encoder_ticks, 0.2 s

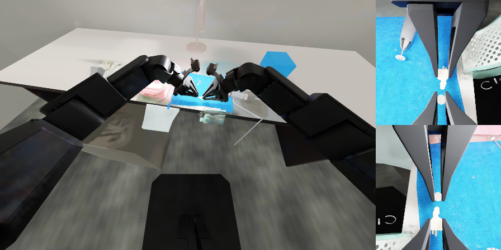R joints -47 33 50 -89 -63 39 57, 560 -52 38, 12 72 -69, 99 -17 0, 13. L joints 57 -23 -59 74 65 -55 -52, 569 -10 44, -9 -75 -65, -99 11 0, 8. Torso joints 120. Base. Camera 219 25 376, 50 0 -86, 0 -100 0
1510,2419,2617,1032,1327,2492,2700,13,2697,1786,1380,2886,2792,1418,1462,8,120,0,0,2048

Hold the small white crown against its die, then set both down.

1509,2418,2617,1032,1327,2492,2700,8,2697,1787,1381,2886,2792,1418,1462,4,120,0,0,2048
